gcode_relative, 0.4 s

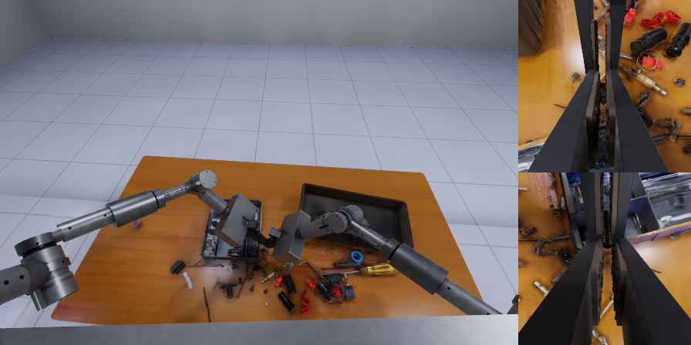R 466 -38 102, 20 56 -80, 94 -35 -1, 5. L 474 -13 117, -25 -66 -71, -94 34 1, 3. Base. Camera 88 -4 896, 66 -1 -75, -2 -100 -1

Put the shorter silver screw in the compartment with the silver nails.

T1 G91 G1 X0.0 Y0.0 Z0.0 A0.0 B0.0 C0.0 S20.0
T2 G91 G1 X0.3 Y-0.1 Z0.2 A-0.2 B0.0 C0.0 S0.0
